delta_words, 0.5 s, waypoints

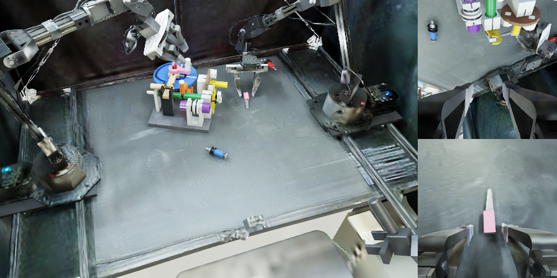R 139 850 996, 2 83 -55, -100 0 -4, 40. L -73 567 832, 58 81 10, 17 -24 96, 34. Camera 864, 0 74 67, 100 0 0

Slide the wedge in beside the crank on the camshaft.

R right 0 open 1 L right 9 up 3 away 12 tipnear 5 ccw 8 tipright 3
